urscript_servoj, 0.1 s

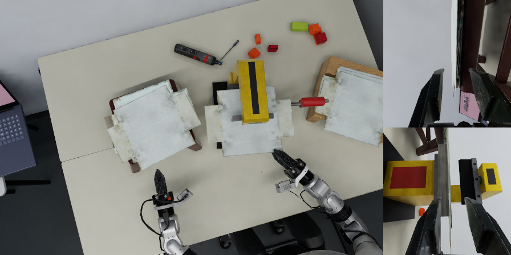R joints -21 -18 20 -12 -65 -3 15, 360 -14 154, 83 56 1, -1 -1 100, 27. L joints -25 51 11 38 48 -32 5, 393 352 152, 100 -6 0, 0 0 -100, 32. Camera 350 260 1261, 14 -4 -99, -26 -97 0
servoj([-0.3703, -0.3195, 0.3475, -0.2168, -1.1397, -0.0504, 0.2616]) # right
rq_move(170) # right
servoj([-0.4410, 0.8938, 0.1969, 0.6652, 0.8427, -0.5625, 0.0875]) # left
rq_move(156) # left

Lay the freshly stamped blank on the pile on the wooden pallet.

servoj([-0.4282, -0.2906, 0.3598, -0.1344, -1.1508, -0.0400, 0.2503]) # right
rq_move(193) # right
